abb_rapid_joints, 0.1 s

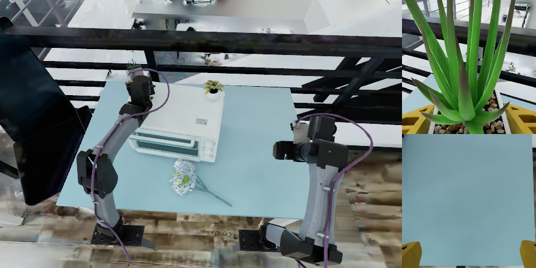R joints -13 76 97 -83 -6 -11, 271 -353 314, 48 0 -88, 0 -100 0, 79. L joints -15 113 103 -4 -35 -9, 582 257 334, 91 36 -20, 37 -93 3, 51. Camera -83 -32 979, 53 1 -85, 4 -100 1
T_ROB_R: MoveAbsJ [-13.1,76.1,97.2,-83.2,-6.1,-11.2], vmax, fine, tool0;
T_ROB_R: g_MoveTo 79.3;
T_ROB_L: MoveAbsJ [-14.5,112.6,102.9,-4.0,-35.2,-9.5], vmax, fine, tool0;
T_ROB_L: g_MoveTo 50.7;

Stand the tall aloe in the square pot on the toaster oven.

T_ROB_R: g_MoveTo 79.1;
T_ROB_L: MoveAbsJ [-14.1,114.6,101.2,-1.1,-32.6,-8.0], vmax, fine, tool0;
T_ROB_L: g_MoveTo 45.5;
